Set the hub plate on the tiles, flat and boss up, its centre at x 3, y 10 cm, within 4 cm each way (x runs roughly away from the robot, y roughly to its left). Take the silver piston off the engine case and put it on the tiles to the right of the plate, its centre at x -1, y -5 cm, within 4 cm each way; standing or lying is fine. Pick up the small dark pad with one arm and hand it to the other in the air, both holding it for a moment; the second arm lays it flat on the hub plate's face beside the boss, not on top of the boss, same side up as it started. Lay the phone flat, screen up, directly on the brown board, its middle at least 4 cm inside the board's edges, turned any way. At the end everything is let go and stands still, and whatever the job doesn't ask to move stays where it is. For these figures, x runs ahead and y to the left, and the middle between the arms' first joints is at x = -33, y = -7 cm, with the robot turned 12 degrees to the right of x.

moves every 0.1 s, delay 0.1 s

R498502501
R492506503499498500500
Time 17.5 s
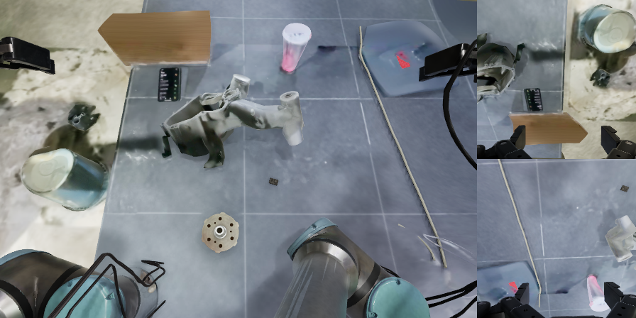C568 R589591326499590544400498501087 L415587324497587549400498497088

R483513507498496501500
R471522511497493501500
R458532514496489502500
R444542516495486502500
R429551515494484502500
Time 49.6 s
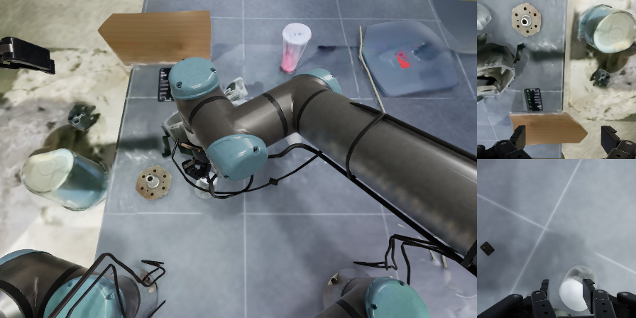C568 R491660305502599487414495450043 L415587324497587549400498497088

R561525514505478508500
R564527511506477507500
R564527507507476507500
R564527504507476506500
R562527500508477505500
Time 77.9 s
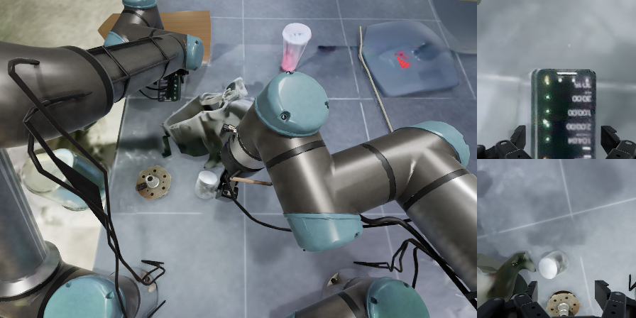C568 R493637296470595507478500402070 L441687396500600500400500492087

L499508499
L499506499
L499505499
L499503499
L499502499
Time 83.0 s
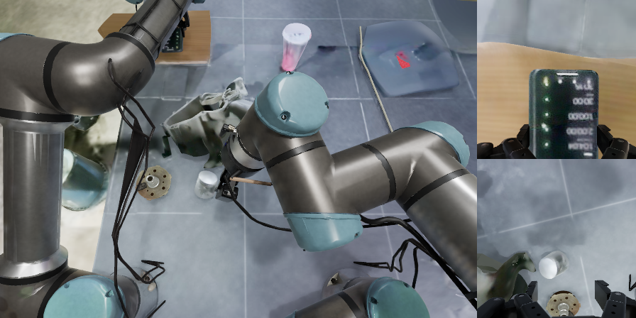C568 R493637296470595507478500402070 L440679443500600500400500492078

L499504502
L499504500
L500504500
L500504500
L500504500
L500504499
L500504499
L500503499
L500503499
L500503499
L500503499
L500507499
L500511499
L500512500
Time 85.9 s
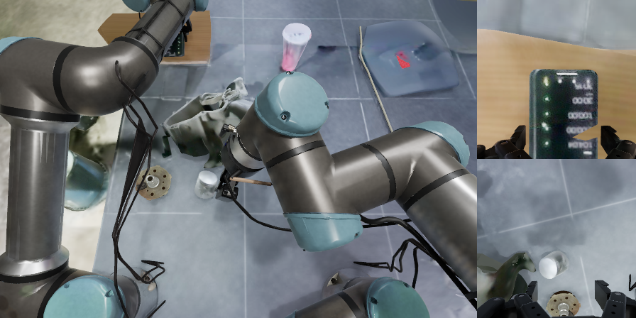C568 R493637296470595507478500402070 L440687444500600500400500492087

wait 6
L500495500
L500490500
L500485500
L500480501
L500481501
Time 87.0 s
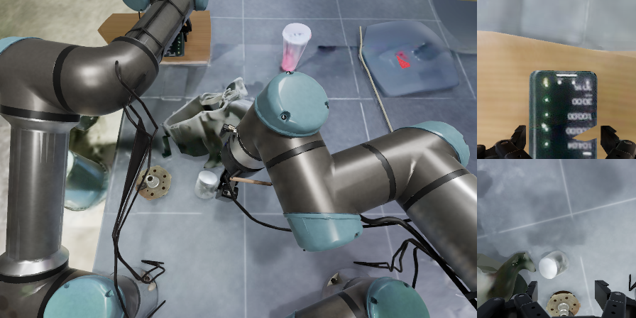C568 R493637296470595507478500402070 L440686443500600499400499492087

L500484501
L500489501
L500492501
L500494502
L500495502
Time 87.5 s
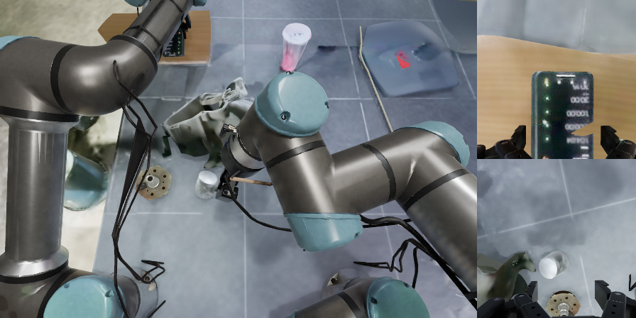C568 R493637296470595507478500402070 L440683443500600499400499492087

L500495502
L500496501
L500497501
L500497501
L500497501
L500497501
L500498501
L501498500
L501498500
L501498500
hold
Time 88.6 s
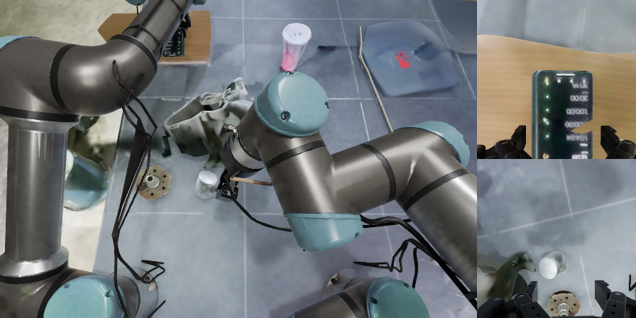C568 R493637296470595507478500402070 L440682444500600499400500492087

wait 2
L499479495
L495434482
L490391466
L491401468
L490404465
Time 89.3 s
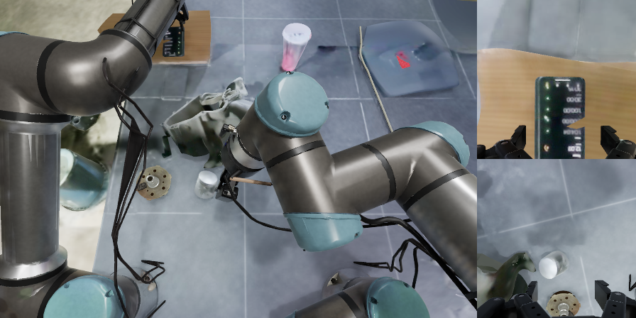C568 R493637296470595507478500402070 L439669440500600500400500492087

L492435475
L494460483
L496478490
L498490495
L498496497
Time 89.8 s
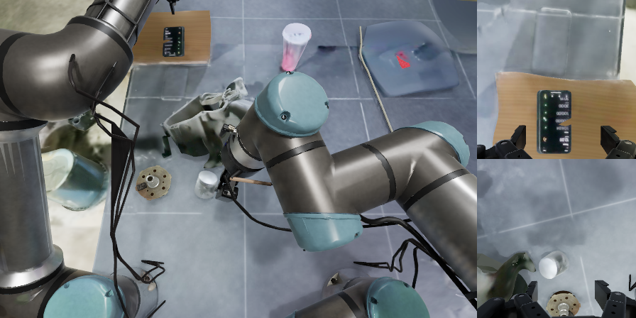C568 R493637296470595507478500402070 L437650434500600500400500492087

L499498499
hold
hold
hold
hold
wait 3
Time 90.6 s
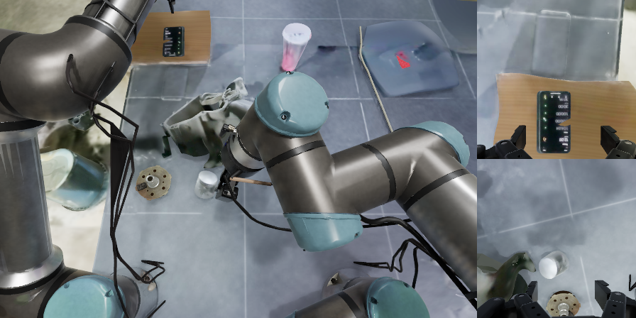C568 R493637296470595507478500402070 L437649433500600500400500492087

hold
hold
hold
hold
hold
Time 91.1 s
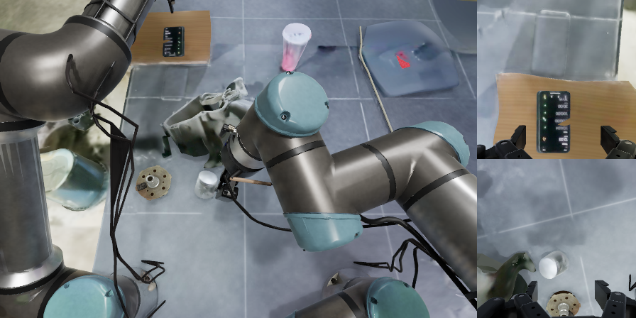C568 R493637296470595507478500402070 L437649433500600500400500492087

hold
hold
hold
hold
hold
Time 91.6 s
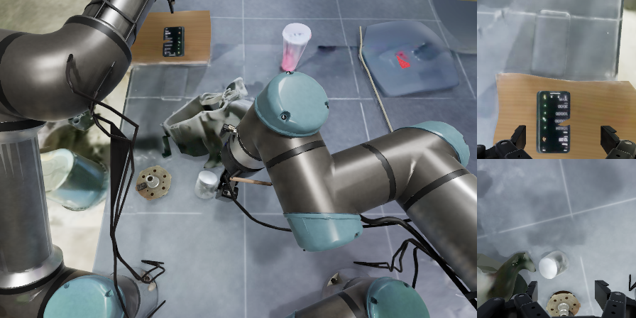C568 R493637296470595507478500402070 L437649433500600500400500492087

done
